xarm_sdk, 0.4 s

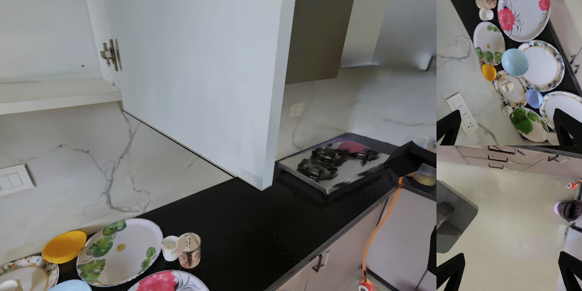R 347 -240 487, 27 -1 -96, 62 -77 18, 90. L 185 315 556, 57 2 -82, -82 0 -57, 89. Base. Head 0 24. Camera 147 59 717, 91 0 -41, 0 -100 0
right.set_servo_cartesian([346.8, -239.8, 487.4, 169.2, -11.6, 41.0])
right.set_gripper_position(846)
left.set_servo_cartesian([185.1, 315.4, 556.1, -145.1, 0.9, -89.6])
left.set_gripper_position(842)
base.move(0.0, 0.0, 0.0)
head.move(0.0, 24.5)

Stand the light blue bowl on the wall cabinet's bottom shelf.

right.set_servo_cartesian([346.8, -239.8, 487.2, 169.2, -11.5, 41.0])
right.set_gripper_position(843)
left.set_servo_cartesian([185.3, 315.3, 555.8, -145.2, 0.8, -89.6])
base.move(19.6, -3.5, -1.7)
